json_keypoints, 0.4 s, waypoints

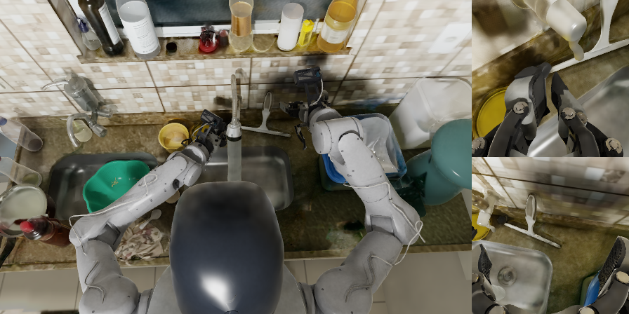R 556 -235 451, 80 15 -58, 17 -99 -1, 121. L 581 -2 245, 76 -53 -37, -57 -82 0, 0. Camera 31 -20 1247, 40 -2 -92, -4 -100 0
{"right": {"points": [459.5, -252.6, 520.7, 543.6, -165.9, 451.8, 567.8, -304.4, 450.5]}, "left": {"points": [489.5, 62.4, 288.9, 575.1, -9.9, 244.7, 586.5, 6.5, 244.7]}}

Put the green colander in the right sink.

{"left": {"points": [482.9, 68.4, 290.7, 563.6, -7.5, 241.6, 582.6, 19.7, 242.2]}}
